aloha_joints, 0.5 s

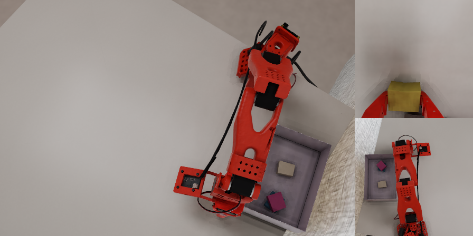R joints -25 48 -28 73 1, 243 107 15, 4 -3 -100, -92 -39 -2, 28. Camera 358 96 766, -23 -20 -95, -66 75 0
[-0.429, 0.836, -0.493, 1.272, 0.020, 0.24]

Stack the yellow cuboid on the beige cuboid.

[-0.437, 0.731, -0.572, 1.468, 0.030, 0.15]
